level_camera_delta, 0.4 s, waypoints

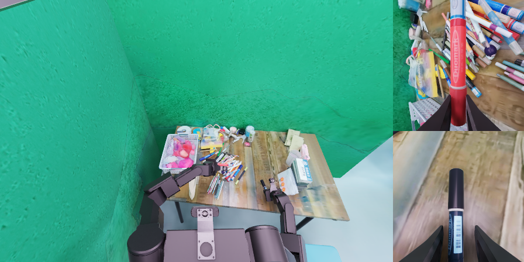R 432 1158 537, -11 75 65, 99 0 17, 37. L 88 1023 660, 36 69 62, -5 68 -73, 16. Camera 1171, -2 73 69, 100 3 0

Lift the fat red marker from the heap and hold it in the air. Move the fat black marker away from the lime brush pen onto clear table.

R499500500500499501463 L500499500500500500484
